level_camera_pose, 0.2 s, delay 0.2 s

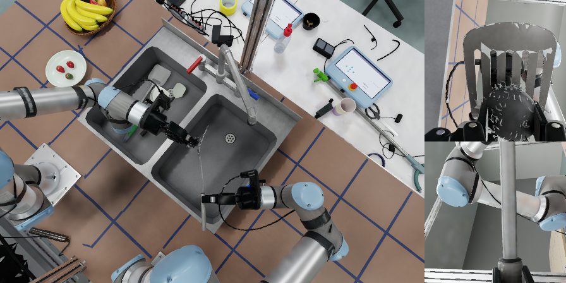R -26 683 -63, -98 -19 0, -19 98 -3, 20. L -67 679 118, 88 15 -45, 19 -98 3, 39. Camera 976, -1 98 18, 100 1 0
R493671234402481500481598497020 L483670279588515455519402503039

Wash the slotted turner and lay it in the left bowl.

R493671234402481499481598497000 L486671287588515454519402503000
